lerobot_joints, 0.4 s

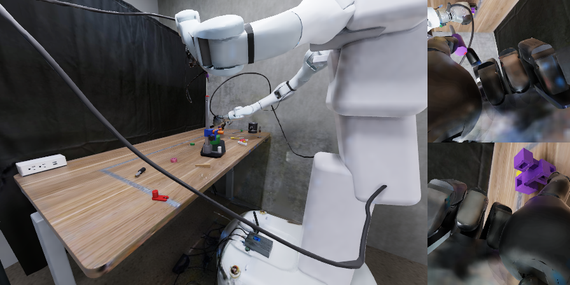R joints -10 -51 -77 -78 -92 -16 29, 720 -383 71, 46 -76 -46, -88 -45 -14, 85, tips -35 -114 246, -33 -216 246, -5 -143 145, 21 -138 143, 37 -147 131. L joints 8 52 30 -110 3 -10 -43, 547 26 446, 1 -51 -86, 85 -45 28, 13, tips -39 155 227, -40 180 226, -20 155 132, 0 156 130, 15 166 116. Camera 20 779 294, 52 -82 -26, -84 -54 0
{"right_j1.pos": -10.1, "right_j2.pos": -50.9, "right_j3.pos": -77.2, "right_j4.pos": -77.9, "right_j5.pos": -92.1, "right_j6.pos": -16.4, "right_j7.pos": 29.3, "right_grip.pos": 89, "right_thumb_x.pos": -34.6, "right_thumb_y.pos": -114.3, "right_thumb_z.pos": 245.9, "right_index_x.pos": -33.2, "right_index_y.pos": -216.0, "right_index_z.pos": 245.6, "right_middle_x.pos": -5.1, "right_middle_y.pos": -142.6, "right_middle_z.pos": 144.7, "right_ring_x.pos": 20.6, "right_ring_y.pos": -137.5, "right_ring_z.pos": 143.3, "right_little_x.pos": 36.7, "right_little_y.pos": -147.4, "right_little_z.pos": 131.1, "left_j1.pos": 8.3, "left_j2.pos": 52.2, "left_j3.pos": 30.0, "left_j4.pos": -110.4, "left_j5.pos": 3.1, "left_j6.pos": -10.5, "left_j7.pos": -43.2, "left_grip.pos": 13, "left_thumb_x.pos": -39.2, "left_thumb_y.pos": 155.4, "left_thumb_z.pos": 226.9, "left_index_x.pos": -40.0, "left_index_y.pos": 179.6, "left_index_z.pos": 226.1, "left_middle_x.pos": -19.8, "left_middle_y.pos": 154.7, "left_middle_z.pos": 132.4, "left_ring_x.pos": 0.2, "left_ring_y.pos": 155.7, "left_ring_z.pos": 130.3, "left_little_x.pos": 14.7, "left_little_y.pos": 165.9, "left_little_z.pos": 115.8}

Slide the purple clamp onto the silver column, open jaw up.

{"right_j1.pos": -9.8, "right_j2.pos": -50.6, "right_j3.pos": -76.7, "right_j4.pos": -76.7, "right_j5.pos": -90.8, "right_j6.pos": -15.5, "right_j7.pos": 28.1, "right_grip.pos": 92, "right_thumb_x.pos": -34.4, "right_thumb_y.pos": -114.8, "right_thumb_z.pos": 246.0, "right_index_x.pos": -33.0, "right_index_y.pos": -215.3, "right_index_z.pos": 245.8, "right_middle_x.pos": -5.0, "right_middle_y.pos": -142.4, "right_middle_z.pos": 144.9, "right_ring_x.pos": 20.5, "right_ring_y.pos": -137.6, "right_ring_z.pos": 143.2, "right_little_x.pos": 36.6, "right_little_y.pos": -147.5, "right_little_z.pos": 131.0, "left_j1.pos": 8.3, "left_j2.pos": 52.2, "left_j3.pos": 30.0, "left_j4.pos": -110.4, "left_j5.pos": 3.1, "left_j6.pos": -10.5, "left_j7.pos": -43.2, "left_grip.pos": 0, "left_thumb_x.pos": -39.3, "left_thumb_y.pos": 155.2, "left_thumb_z.pos": 227.0, "left_index_x.pos": -39.9, "left_index_y.pos": 179.5, "left_index_z.pos": 226.1, "left_middle_x.pos": -19.8, "left_middle_y.pos": 154.7, "left_middle_z.pos": 132.4, "left_ring_x.pos": 0.2, "left_ring_y.pos": 155.7, "left_ring_z.pos": 130.3, "left_little_x.pos": 14.7, "left_little_y.pos": 165.9, "left_little_z.pos": 115.8}
